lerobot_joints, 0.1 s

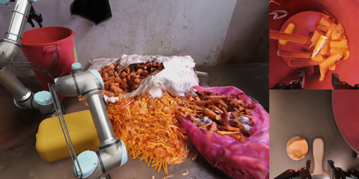R joints -13 -138 -69 -56 90 -269, 316 428 38, 4 13 -99, 24 96 14, 36. L joints 132 -105 65 -67 -89 -3, 180 666 614, 20 20 -96, -71 71 0, 56. Camera -88 -784 982, 52 61 -61, 76 -65 0
{"right_j1.pos": -13.3, "right_j2.pos": -138.3, "right_j3.pos": -68.6, "right_j4.pos": -55.6, "right_j5.pos": 89.9, "right_j6.pos": -269.1, "right_grip.pos": 41, "left_j1.pos": 131.7, "left_j2.pos": -104.9, "left_j3.pos": 65.2, "left_j4.pos": -67.0, "left_j5.pos": -89.2, "left_j6.pos": -2.8, "left_grip.pos": 63}

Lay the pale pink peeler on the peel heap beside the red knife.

{"right_j1.pos": -13.5, "right_j2.pos": -139.1, "right_j3.pos": -68.4, "right_j4.pos": -54.8, "right_j5.pos": 89.9, "right_j6.pos": -269.3, "right_grip.pos": 41, "left_j1.pos": 131.7, "left_j2.pos": -104.9, "left_j3.pos": 65.2, "left_j4.pos": -67.0, "left_j5.pos": -89.2, "left_j6.pos": -2.8, "left_grip.pos": 64}
